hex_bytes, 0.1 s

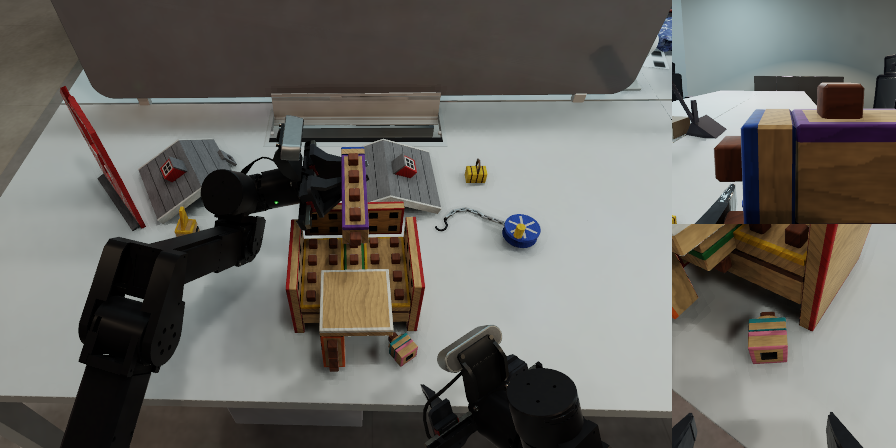R 122 626 257, -46 54 70, 85 3 53, 61. L 15 492 508, 97 -26 -1, -2 -1 -100, 27. Camera 701, -3 77 64, 100 3 0

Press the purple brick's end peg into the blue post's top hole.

7CC80084B80A8057F64BB800800800800800800FFF
